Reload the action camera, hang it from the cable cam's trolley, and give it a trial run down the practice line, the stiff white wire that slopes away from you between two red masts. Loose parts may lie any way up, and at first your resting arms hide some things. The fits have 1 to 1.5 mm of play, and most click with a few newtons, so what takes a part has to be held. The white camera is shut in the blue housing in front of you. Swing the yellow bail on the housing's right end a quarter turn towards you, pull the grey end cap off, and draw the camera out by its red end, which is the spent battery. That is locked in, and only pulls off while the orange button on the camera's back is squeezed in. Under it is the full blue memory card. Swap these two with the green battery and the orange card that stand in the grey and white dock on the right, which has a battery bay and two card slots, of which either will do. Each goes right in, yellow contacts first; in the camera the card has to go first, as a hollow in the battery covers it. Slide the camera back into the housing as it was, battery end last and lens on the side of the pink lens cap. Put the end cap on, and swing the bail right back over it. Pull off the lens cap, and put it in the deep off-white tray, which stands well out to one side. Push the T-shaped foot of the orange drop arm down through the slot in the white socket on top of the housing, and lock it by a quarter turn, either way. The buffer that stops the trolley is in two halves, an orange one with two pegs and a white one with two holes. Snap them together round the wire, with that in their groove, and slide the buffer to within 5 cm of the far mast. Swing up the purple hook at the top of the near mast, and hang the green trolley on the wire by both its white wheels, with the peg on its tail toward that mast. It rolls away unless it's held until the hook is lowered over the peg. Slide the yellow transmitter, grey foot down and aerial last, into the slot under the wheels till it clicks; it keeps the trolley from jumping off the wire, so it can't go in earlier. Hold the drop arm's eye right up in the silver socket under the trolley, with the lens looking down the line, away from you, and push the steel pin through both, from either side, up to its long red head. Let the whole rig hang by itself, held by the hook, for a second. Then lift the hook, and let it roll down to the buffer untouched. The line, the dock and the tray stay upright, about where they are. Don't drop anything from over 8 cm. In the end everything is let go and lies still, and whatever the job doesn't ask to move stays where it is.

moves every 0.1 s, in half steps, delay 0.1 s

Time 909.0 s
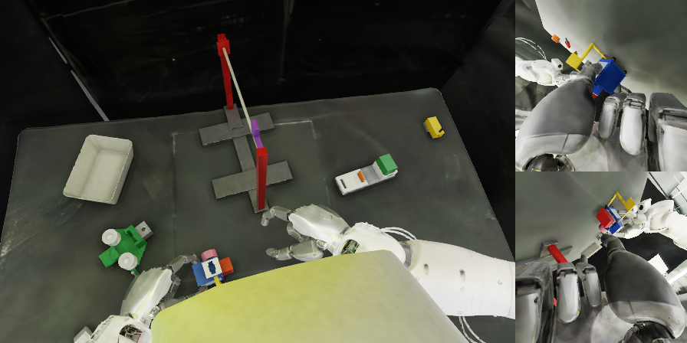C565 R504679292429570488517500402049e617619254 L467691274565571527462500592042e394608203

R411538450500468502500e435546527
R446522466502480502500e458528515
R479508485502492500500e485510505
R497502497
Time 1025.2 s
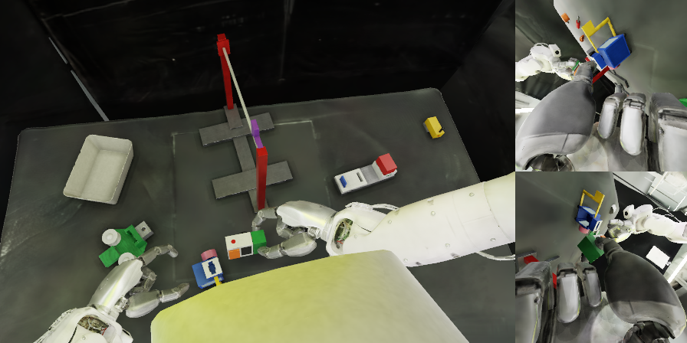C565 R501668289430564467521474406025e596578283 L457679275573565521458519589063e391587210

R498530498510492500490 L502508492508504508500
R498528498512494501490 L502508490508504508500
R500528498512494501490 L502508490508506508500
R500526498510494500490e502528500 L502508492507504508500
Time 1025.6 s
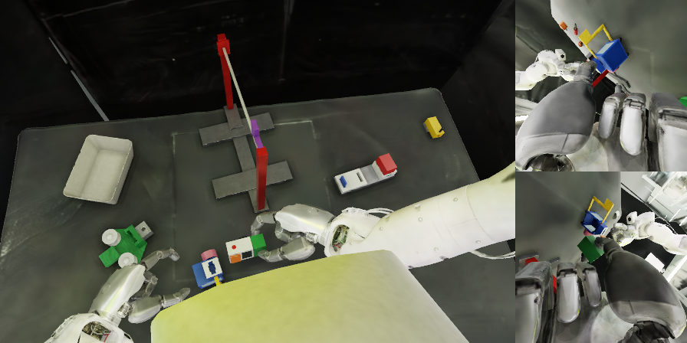C565 R501674289432566469526482405025e593582285 L458680273570568523460510591063e391588211

R498526498508494500490e504532499 L505512497505502505500
R498528500508496500490 L509514498505502503500e501518504
R496526499508496502490 L511514498505504503500e502520500
R497524497508496502490 L507514497
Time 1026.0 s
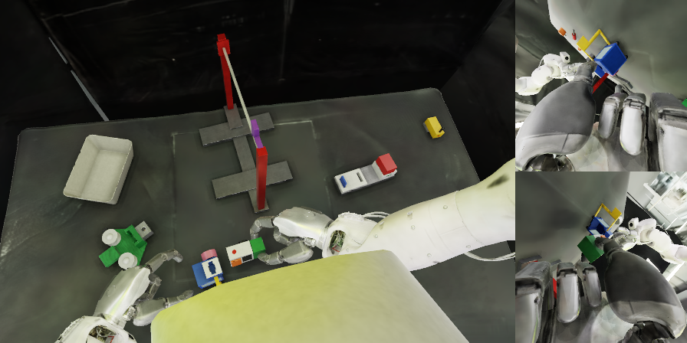C565 R500680289433568471530488405025e592587285 L459682273568569524462504592063e392590213

R497520497508496502490 L508512500502502502500
R497518497506496499490e511528494 L506510499503502505500
R498516498506496499490e516530491 L506508499e501514494
R502516500 L506508499e499516487
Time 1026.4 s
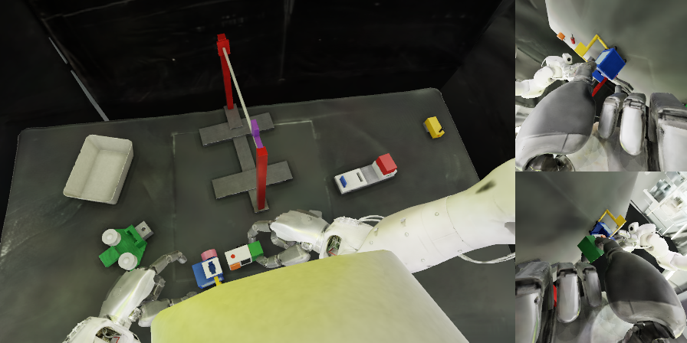C565 R500684288434569472533494406025e591592285 L461684273567570525464502593063e392592215

R500512502504498501490 L503510497502500502500
R496510499 L500504498
R495510497e510524492
R494510499504500501490e517526489
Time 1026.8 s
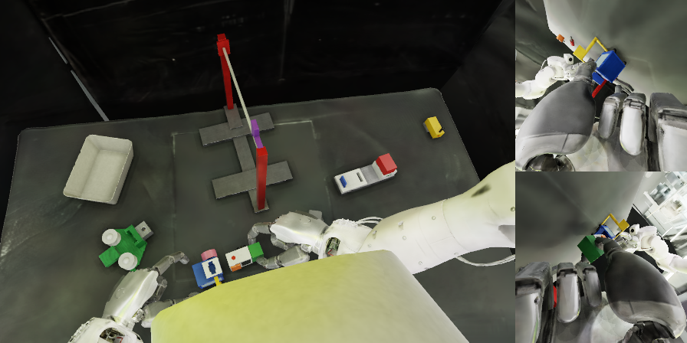C565 R499686288434570473534496406025e592595284 L461686273566571525464500593063e392594214

R498510500 Le498508479
R498508500502498500490 Le497510477
R496506499 L498504498
R497506497e512518490
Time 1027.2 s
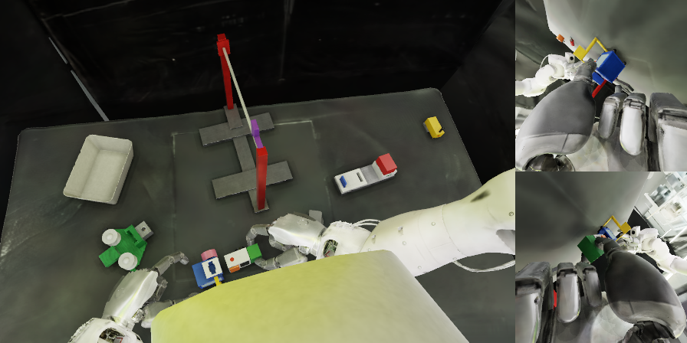C565 R498688288434570473535497406025e593599283 L461686272566571525464500593063e392595212

R496506499502500500490e515522489
R500508500
R498506500502500500490 Le498508481
R498506500 Le498508481
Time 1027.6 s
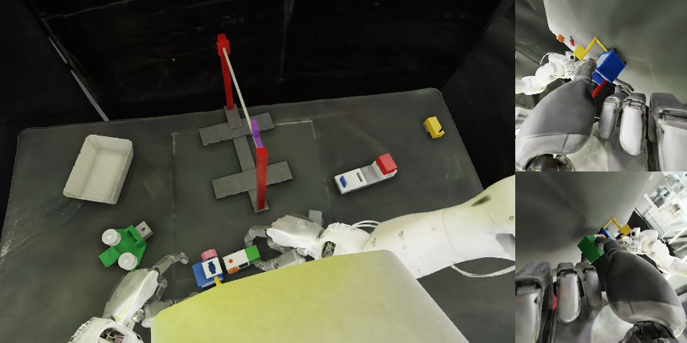C565 R498689287434570474535498407025e595602282 L461686273566571525464500593063e392595212

R496506499502498500490e510518490 L498502498
R496506499e513520488
R500506500502500500490
R498506500
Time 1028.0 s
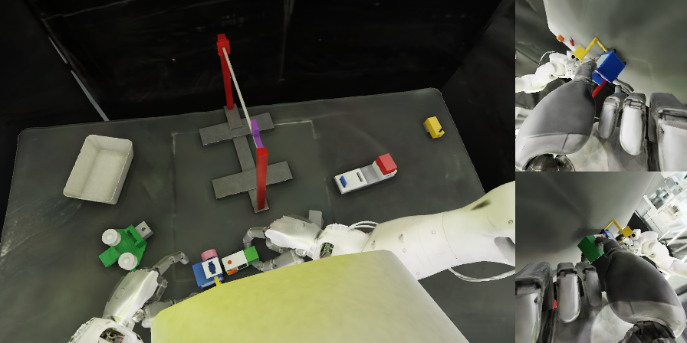C565 R497690287434570474537499407025e596604281 L461686273566571525464500593063e392596210

R498506500
hold
Re508508493 Le499504487
Re508508493 Le500504490
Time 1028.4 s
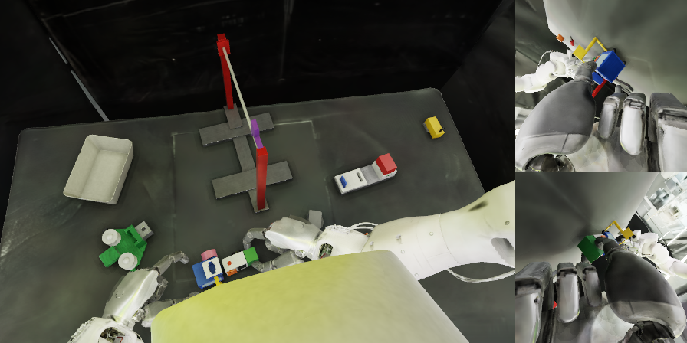C565 R497691287434570474537500407025e595605280 L461686273566571525464500593063e392596209

hold
hold
hold
hold
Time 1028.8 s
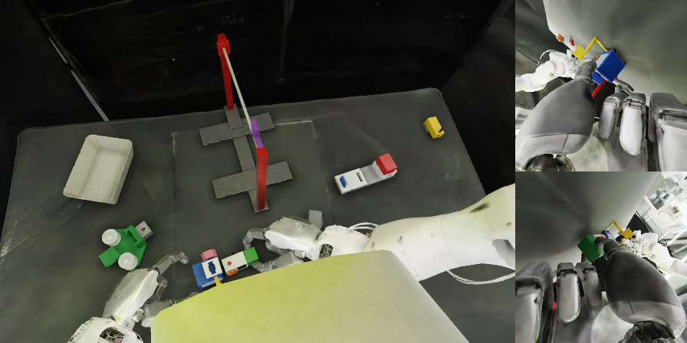C565 R497691287434570474537500407025e596606280 L461686273566571525464500593063e392597209

hold
hold
hold
L504504501
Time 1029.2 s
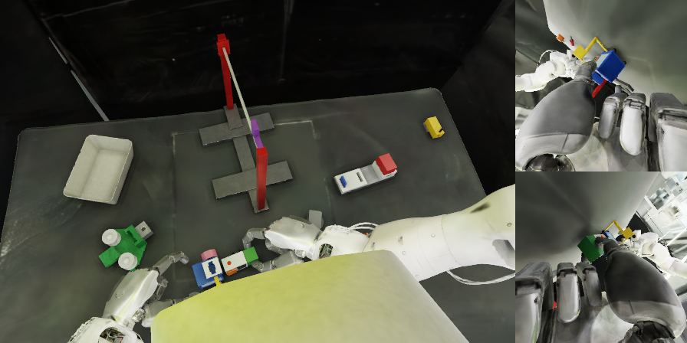C565 R497691287434570474537500407025e596606280 L461686273566571525464500593063e392597209

L508508502
L509510504
L505506503
L505506503
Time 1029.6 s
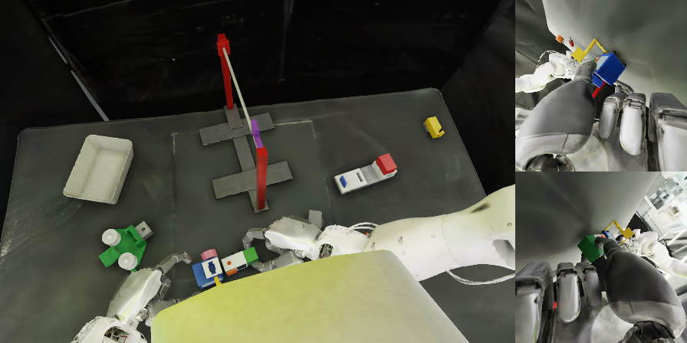C565 R497691287434570474537500407025e596606280 L463687273566571525464500593063e392598210

L505508503
L506506501e502514492
L505506503e502514490
L502508498
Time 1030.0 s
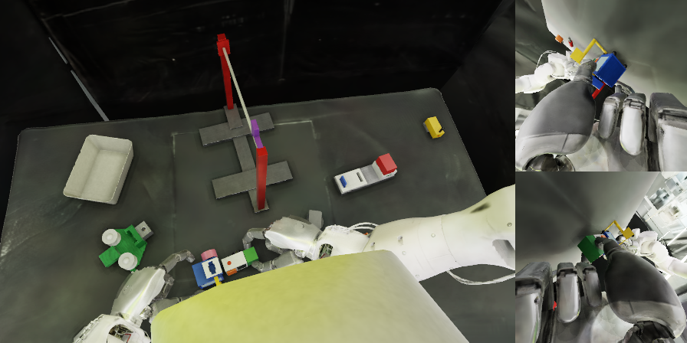C565 R497691287434570474537500407025e596606280 L464688274566571525464500593063e393600210

L504506501
L503504503
L505504503
L505506503
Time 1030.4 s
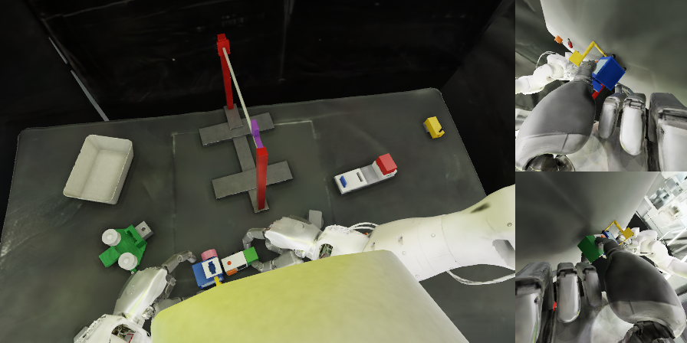C565 R497691287434570474537500407025e596606280 L465690274566571525464500593063e393601211

L506506501
L504504501e502512490
L503504503e501512486
L502508500500498500490
